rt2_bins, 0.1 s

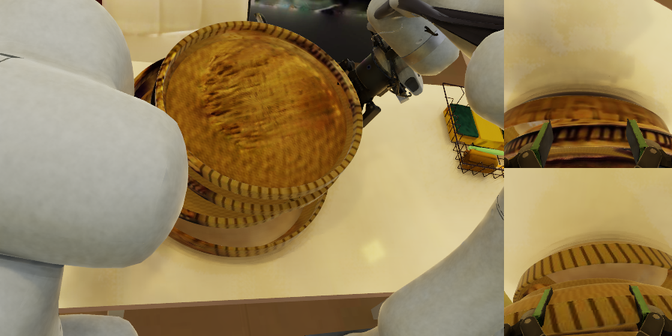R 528 -302 121, -9 43 -90, -98 -19 1, 88. L 391 157 98, 16 -37 -91, 92 38 1, 87. Camera -118 201 942, 50 -30 -81, -16 -95 25

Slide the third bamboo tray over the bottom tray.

0 128 128 128 128 128 128 0 129 126 126 127 128 127 1
